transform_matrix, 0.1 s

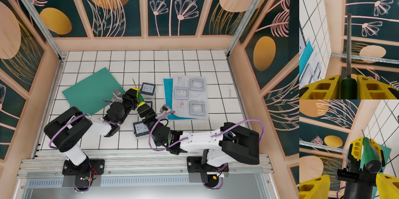R 228 -1 201, 92 37 -8, 4 -31 -95, 53. L 342 39 158, 88 -47 -3, 8 9 99, 18. Camera -142 -20 933, 49 -1 -87, -2 -100 0
right matrix: 0.378 0.041 0.925 0.228 -0.876 -0.307 0.372 -0.001 0.299 -0.951 -0.080 0.201; gripper: 0.053
left matrix: 0.465 0.077 0.882 0.342 0.878 0.088 -0.470 0.039 -0.113 0.993 -0.027 0.158; gripper: 0.018

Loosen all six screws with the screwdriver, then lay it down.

right gripper: 0.052
left matrix: 0.411 0.020 0.911 0.346 0.896 0.176 -0.408 0.049 -0.169 0.984 0.055 0.186; gripper: 0.000
